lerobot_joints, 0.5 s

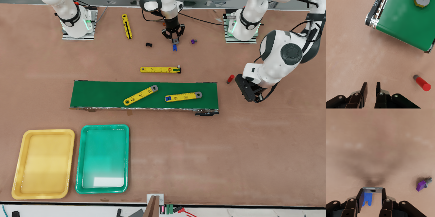R joints 106 32 -23 -124 -3 167 -99, 87 98 37, 18 23 -95, -19 96 20, 34. L joints -31 2 20 -134 -2 136 56, 499 428 162, -1 0 -100, -91 -41 1, 20. Camera 865 19 1036, -32 1 -95, -1 100 1
{"right_j1.pos": 106.4, "right_j2.pos": 31.5, "right_j3.pos": -22.6, "right_j4.pos": -123.7, "right_j5.pos": -2.9, "right_j6.pos": 167.1, "right_j7.pos": -98.8, "right_grip.pos": 38, "left_j1.pos": -30.8, "left_j2.pos": 2.3, "left_j3.pos": 20.3, "left_j4.pos": -133.7, "left_j5.pos": -1.6, "left_j6.pos": 135.8, "left_j7.pos": 56.0, "left_grip.pos": 22}

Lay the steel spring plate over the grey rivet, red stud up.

{"right_j1.pos": 67.4, "right_j2.pos": 24.4, "right_j3.pos": 13.1, "right_j4.pos": -125.6, "right_j5.pos": 24.1, "right_j6.pos": 157.2, "right_j7.pos": -127.8, "right_grip.pos": 0, "left_j1.pos": -30.8, "left_j2.pos": 2.3, "left_j3.pos": 20.3, "left_j4.pos": -133.7, "left_j5.pos": -1.6, "left_j6.pos": 135.8, "left_j7.pos": 56.0, "left_grip.pos": 23}
